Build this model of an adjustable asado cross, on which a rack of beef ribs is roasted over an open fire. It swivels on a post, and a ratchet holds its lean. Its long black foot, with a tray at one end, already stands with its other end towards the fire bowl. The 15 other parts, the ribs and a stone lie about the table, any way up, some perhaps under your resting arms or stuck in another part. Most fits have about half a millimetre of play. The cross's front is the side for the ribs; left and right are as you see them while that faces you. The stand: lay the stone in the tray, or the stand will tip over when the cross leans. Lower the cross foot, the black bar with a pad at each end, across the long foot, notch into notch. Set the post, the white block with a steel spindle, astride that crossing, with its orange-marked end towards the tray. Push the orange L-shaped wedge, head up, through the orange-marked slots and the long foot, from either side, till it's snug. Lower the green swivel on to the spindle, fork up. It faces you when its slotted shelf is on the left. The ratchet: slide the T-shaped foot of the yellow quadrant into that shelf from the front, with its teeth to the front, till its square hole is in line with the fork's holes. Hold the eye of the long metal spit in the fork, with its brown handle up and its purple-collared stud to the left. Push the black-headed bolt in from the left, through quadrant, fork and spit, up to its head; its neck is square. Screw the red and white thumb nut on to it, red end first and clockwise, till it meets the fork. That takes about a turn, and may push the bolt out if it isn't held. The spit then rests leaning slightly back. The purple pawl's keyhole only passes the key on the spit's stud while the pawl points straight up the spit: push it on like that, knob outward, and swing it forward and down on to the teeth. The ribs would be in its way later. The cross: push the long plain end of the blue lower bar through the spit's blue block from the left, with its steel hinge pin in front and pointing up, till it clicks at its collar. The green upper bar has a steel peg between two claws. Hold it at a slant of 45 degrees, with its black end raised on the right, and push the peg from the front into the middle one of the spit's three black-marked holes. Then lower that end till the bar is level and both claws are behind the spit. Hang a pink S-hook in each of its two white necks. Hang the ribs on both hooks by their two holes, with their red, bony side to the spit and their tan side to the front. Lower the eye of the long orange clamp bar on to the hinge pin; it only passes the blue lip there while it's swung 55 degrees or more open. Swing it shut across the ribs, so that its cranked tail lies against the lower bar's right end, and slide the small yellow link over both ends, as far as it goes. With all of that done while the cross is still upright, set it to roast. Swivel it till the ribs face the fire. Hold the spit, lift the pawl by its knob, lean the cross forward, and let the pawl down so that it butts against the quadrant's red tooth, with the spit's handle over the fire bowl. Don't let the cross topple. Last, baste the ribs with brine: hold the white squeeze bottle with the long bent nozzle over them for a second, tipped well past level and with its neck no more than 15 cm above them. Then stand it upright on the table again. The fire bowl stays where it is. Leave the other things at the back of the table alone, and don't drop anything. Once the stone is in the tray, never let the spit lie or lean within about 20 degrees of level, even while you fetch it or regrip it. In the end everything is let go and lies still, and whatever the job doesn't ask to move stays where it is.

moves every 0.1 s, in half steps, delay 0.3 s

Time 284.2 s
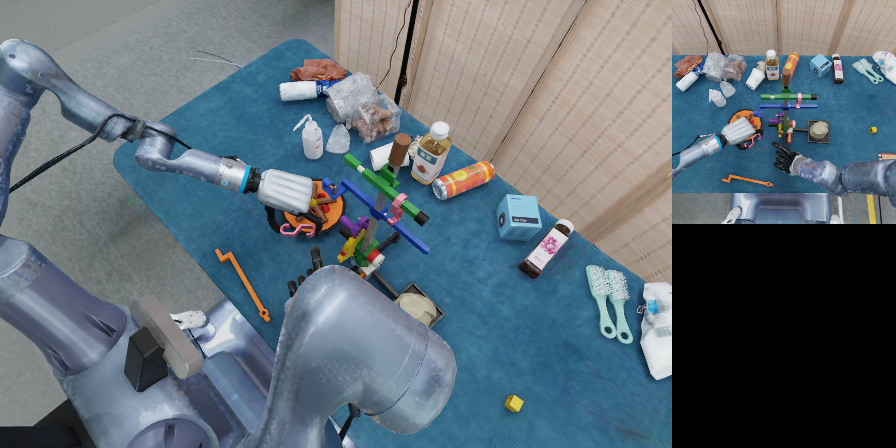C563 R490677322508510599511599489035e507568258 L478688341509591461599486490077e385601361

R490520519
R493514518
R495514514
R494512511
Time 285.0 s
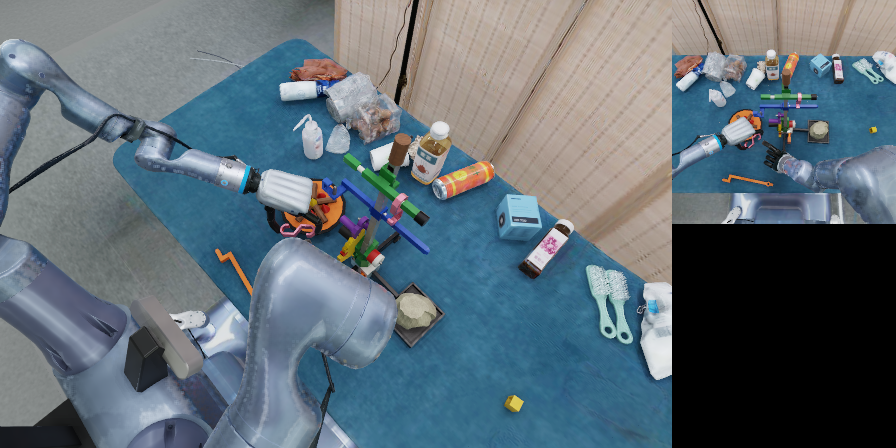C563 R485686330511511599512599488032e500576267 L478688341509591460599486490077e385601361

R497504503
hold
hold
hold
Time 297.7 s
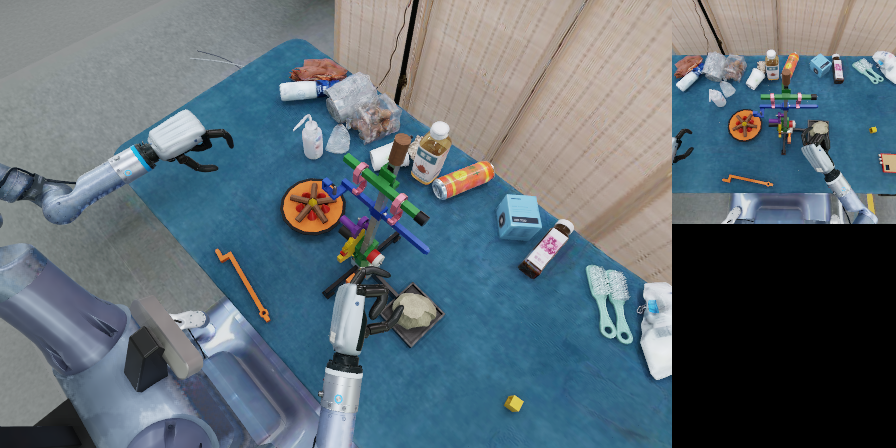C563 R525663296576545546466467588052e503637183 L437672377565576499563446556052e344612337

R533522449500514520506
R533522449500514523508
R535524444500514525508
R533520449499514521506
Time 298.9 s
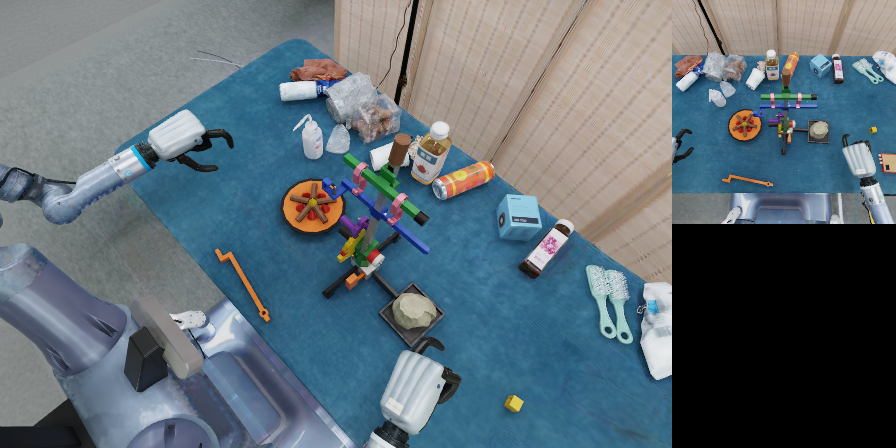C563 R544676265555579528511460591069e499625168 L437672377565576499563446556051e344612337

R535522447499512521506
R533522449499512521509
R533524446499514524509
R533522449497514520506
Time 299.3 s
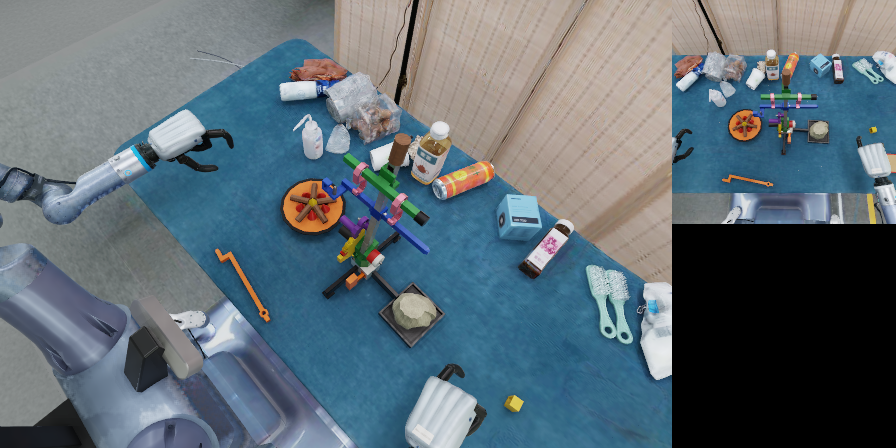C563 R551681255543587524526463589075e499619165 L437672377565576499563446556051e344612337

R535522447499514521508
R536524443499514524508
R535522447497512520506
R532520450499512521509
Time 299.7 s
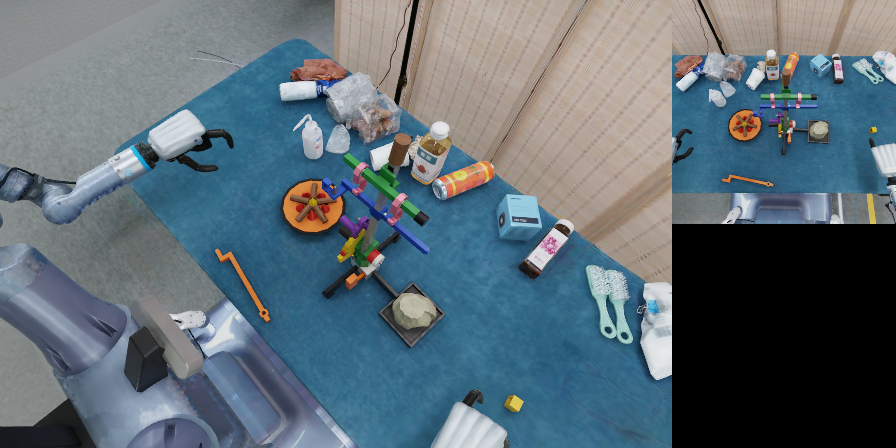C563 R557685245530593521540468586080e501613164 L437672377565576499563446556051e344612337

R536524446499514524509
R535522447496512521506
R532522450496512521500
R535524447499512524500
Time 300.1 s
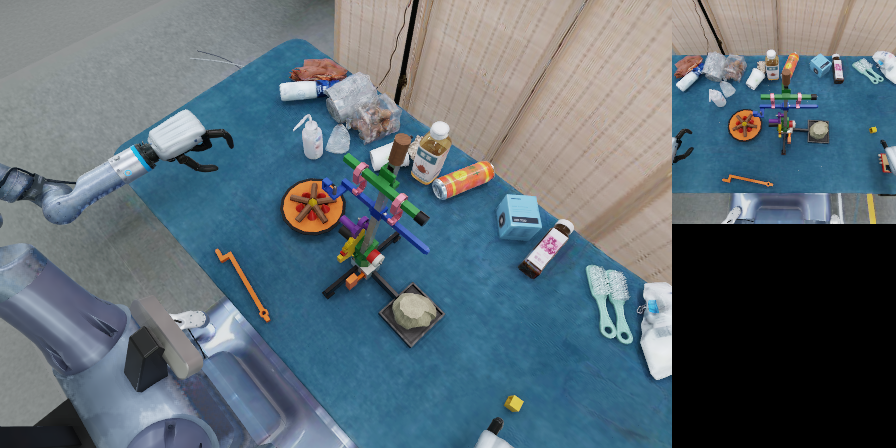C563 R563690235516597520553475581087e504607164 L437672377565576499563446556051e344612337

R533522449499512521500
R532520450496510518500
R529520456497510520500
R528518457496508516500
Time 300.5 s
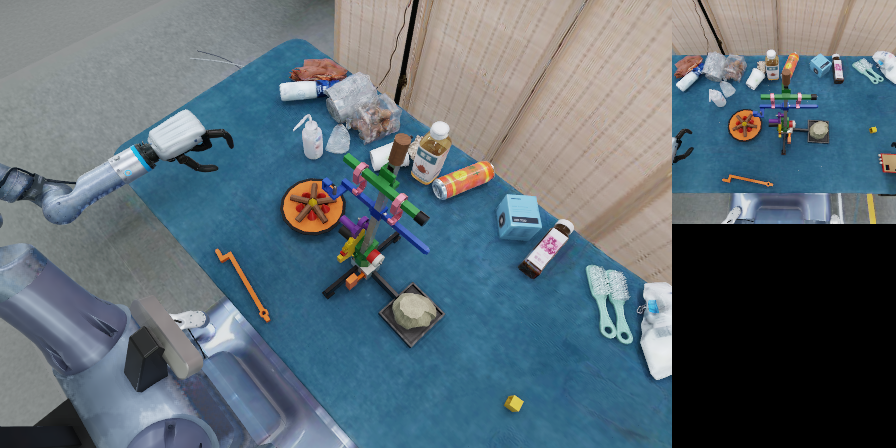C563 R570695224500598519564485575088e508602166 L437672377565576499563446556051e344612337

R521514470497506511500
R512518479497504509500
R507522487499502507500
R503522494
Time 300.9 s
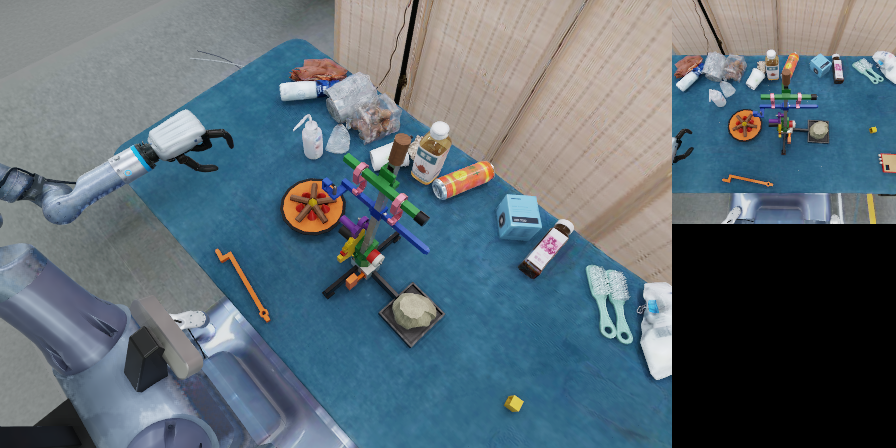C563 R575698216489598519571494570088e511600169 L437672377565576499563446556051e344612337

R503518497500502503500
R503514497501502504500
R501516496
R503516494500502503500
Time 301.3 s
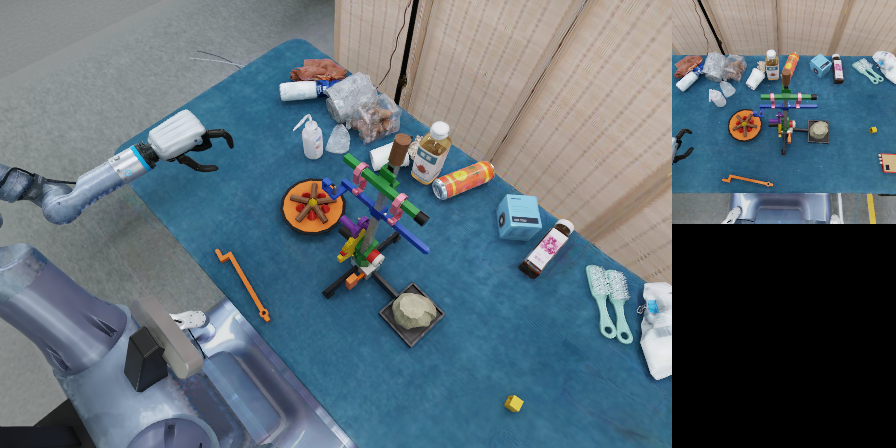C563 R577702213485597518572498569088e513602171 L437672377565576499563446556051e344612337

R501514499
R500508500
R499504501
hold
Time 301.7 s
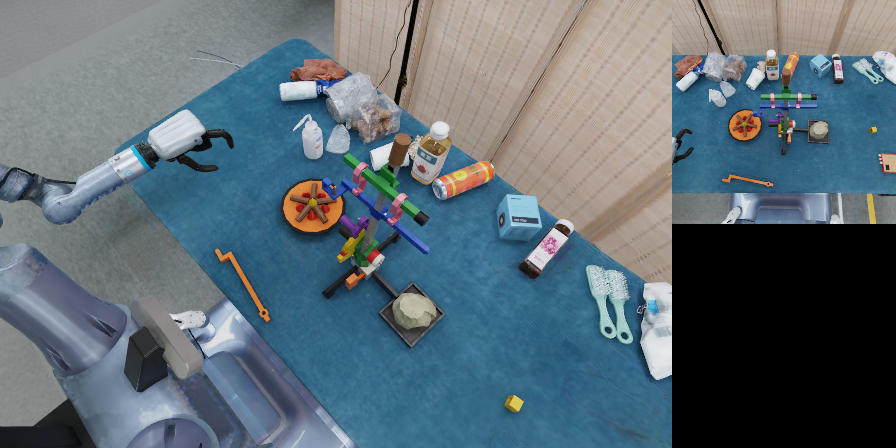C563 R577705212483597520574499568088e514604172 L437672377565576499563446556051e344612337

hold
R496512504499500501500
R494520506
R496518504
R497514503
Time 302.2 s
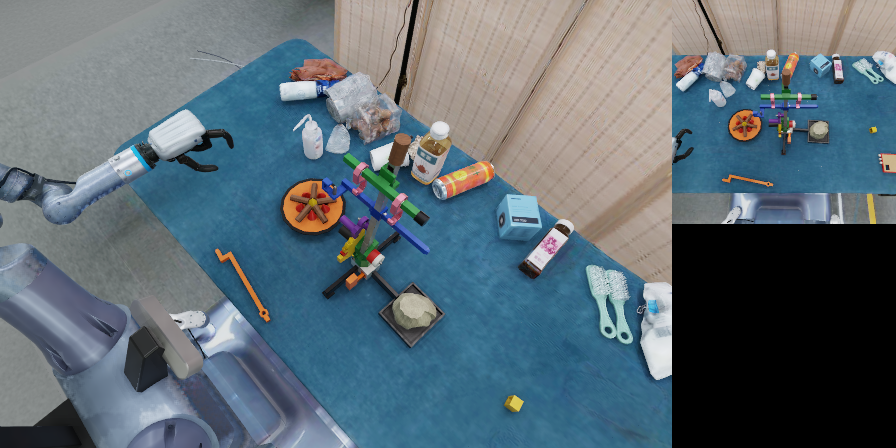C563 R577705212483597519574500568088e514605172 L437672377565576499563446556051e344612337

R497514503
R496516504
R497516503500498503500
R500508506501498501488
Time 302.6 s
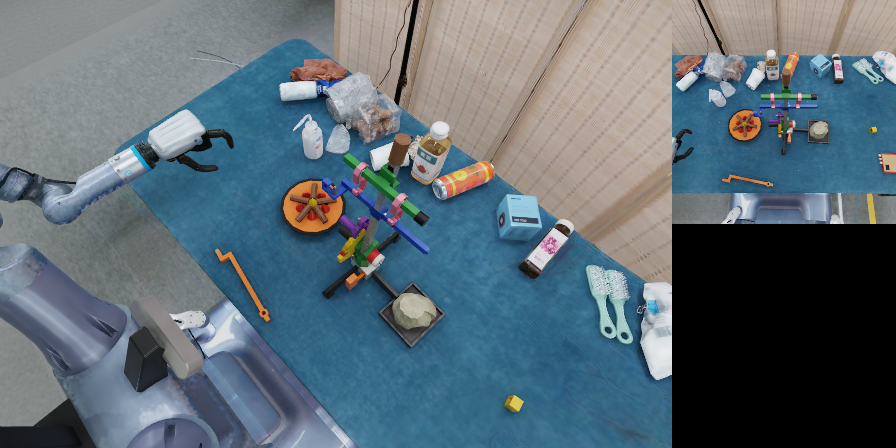C563 R577709212482597519574500568088e514607173 L437672377565576499563446556051e344612337

R507500507499498499488
R504500507500500500460
R501500504500500500460
R500500500500500500460
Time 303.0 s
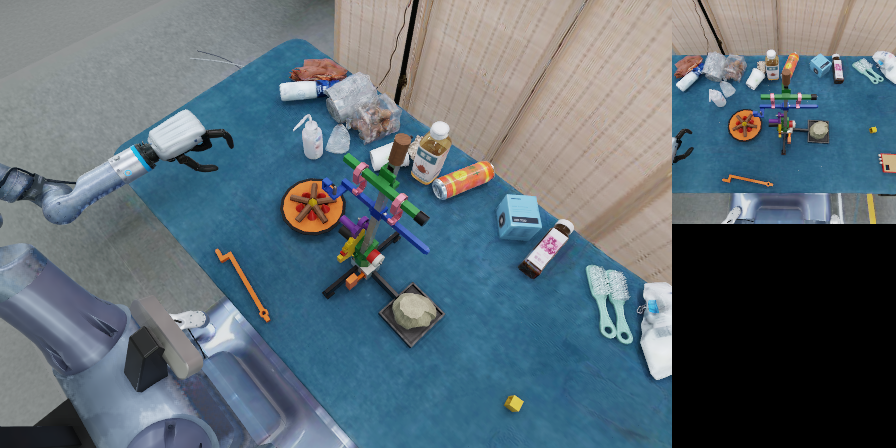C563 R576711213482596519573501568086e514609174 L437672377565576499563446556051e344612337

R500500500500500500460
R500500500500502500460
hold
hold
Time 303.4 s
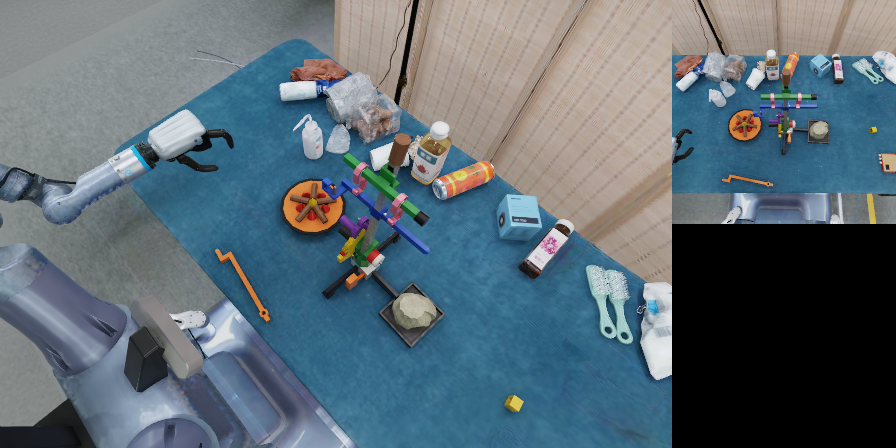C563 R577711213482597518573501568079e514609174 L437672377565576499563446556051e344612337

hold
hold
R499468501501502501490
R499434504503504503490
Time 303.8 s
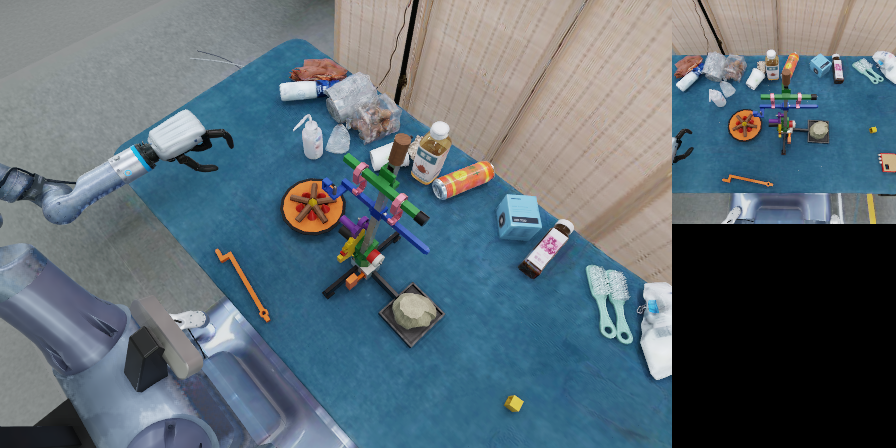C563 R577711214482597519573501568079e514608174 L437672377565576499563446556051e344612337

R500424520507516507490
R493434533511528514490
R484448543516534521490
R484452540516536521490
R482454541516536521490
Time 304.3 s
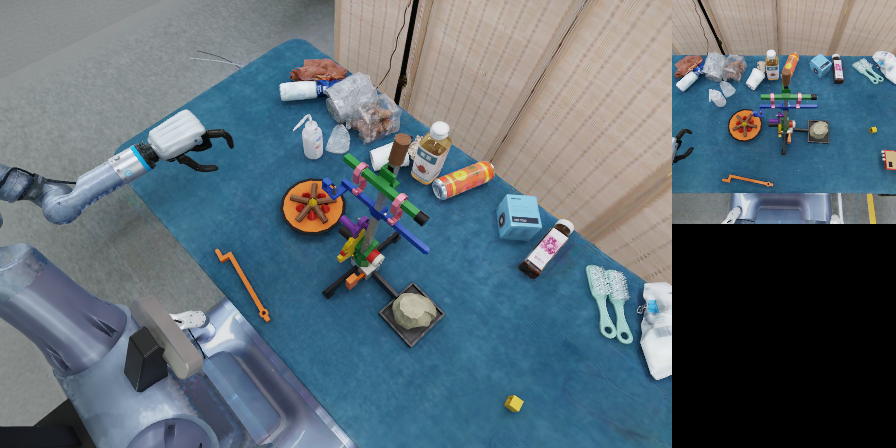C563 R576700217480595523578501562079e514598171 L437672377565576499563446556051e344612337

R485454544517536520490
R489452545516536518490
R489452545516534518490
R489452545516532518490
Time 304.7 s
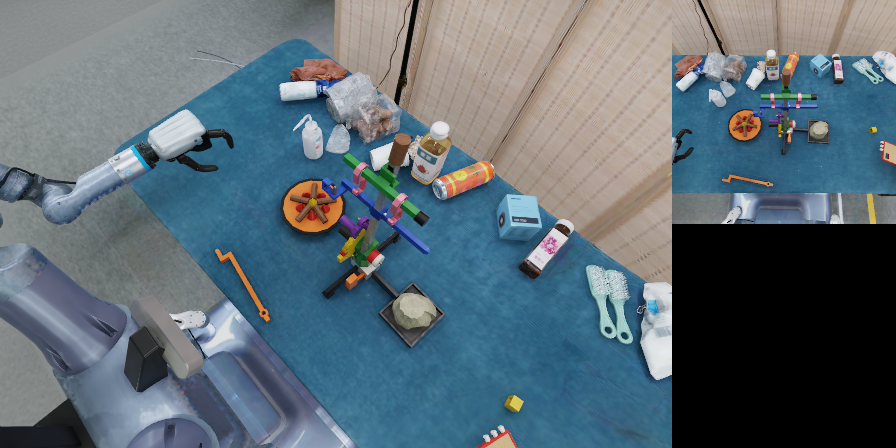C563 R572690225474589538590508542079e514588172 L437672377565576499563446556051e344612337

R488452544514532517490
R488452544514532517490
R486452545513532518490
R486452545513534518490
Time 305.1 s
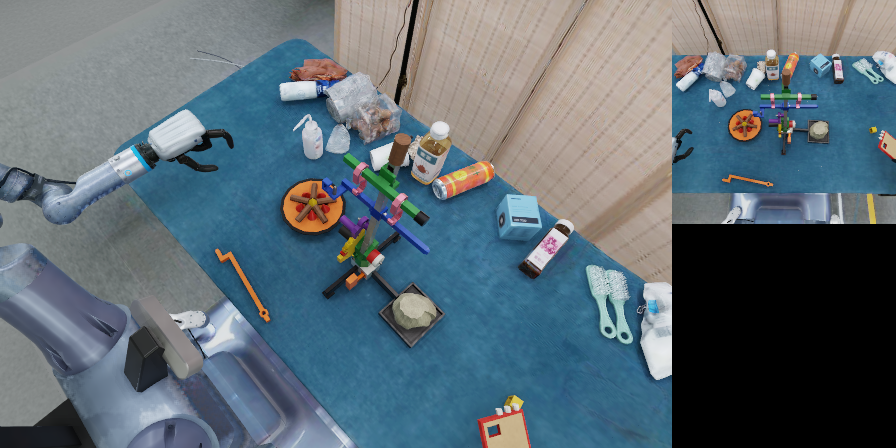C563 R569681233474580554596517521079e518577181 L437672377565576499563446556051e344612337

R486452545514532517490
R486454545514532517490
R486454545514532517490
R484452548516532518490
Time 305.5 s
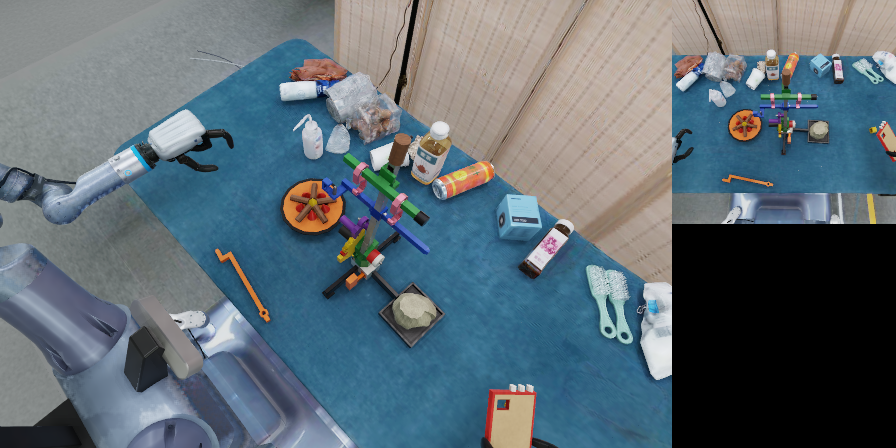C563 R567672242479571567596529500079e518566190 L437672377565576499563446556051e344612337

R485454547516532518490
R484454548516532518490
R484454548516532518490
R481456548516534518490
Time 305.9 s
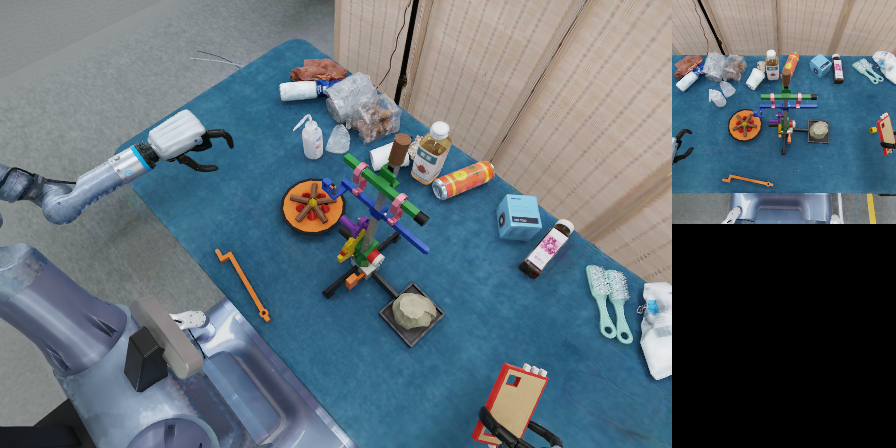C563 R564663250487561578589542482079e516558197 L437672377565576499563446556051e344612337

R479460550517534517490
R475464551517532517490
R475466551517530517490
R470468554519530515490
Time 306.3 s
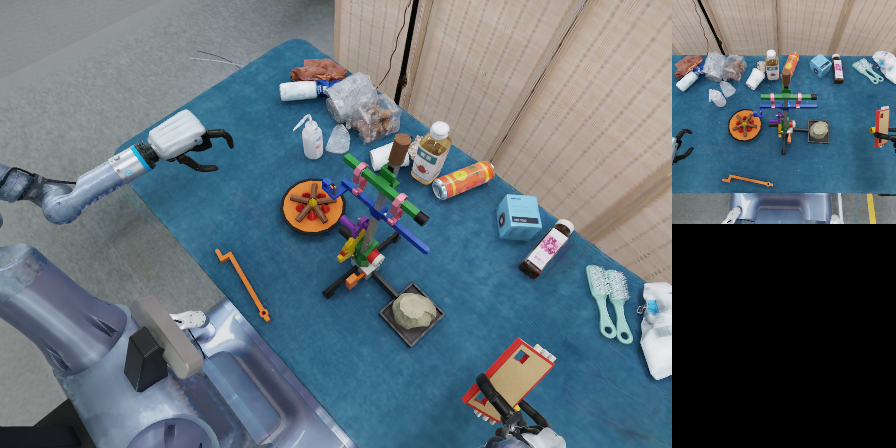C563 R560655259500551586576556467079e513553202 L437672377565576499563446556051e344612337

R467472554519530515490
R462478556517528517490
R461480557519530515490
R454486561520528514490
